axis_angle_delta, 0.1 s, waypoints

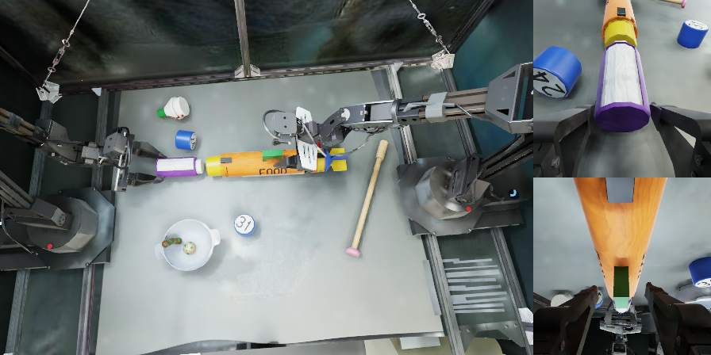R 128 -58 89, 2 68 -73, -100 4 1, 52. L 140 245 31, -10 -90 -42, -99 7 10, 52. Camera -181 -17 835, 32 -1 -95, -9 -100 -1

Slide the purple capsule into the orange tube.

right position: 0.0 0.0 0.0; rotation: 0.64 0.13 -0.75 0.3; gripper: 0.9
left position: 0.1 0.1 0.0; rotation: -0.16 0.92 -0.34 0.1; gripper: 3.5
